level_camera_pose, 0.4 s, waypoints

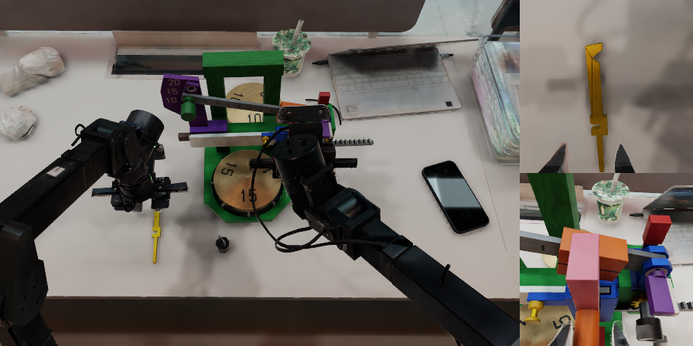R 72 638 408, -2 50 87, 100 0 3, 24. L -210 788 349, 0 100 0, 100 0 6, 27. Camera 862, 1 88 48, 100 -1 0
R518659352498550587600500503024 L447697337500600500600500506027

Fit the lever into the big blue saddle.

R518660352497550586600500503024 L448699338500600501600500505027
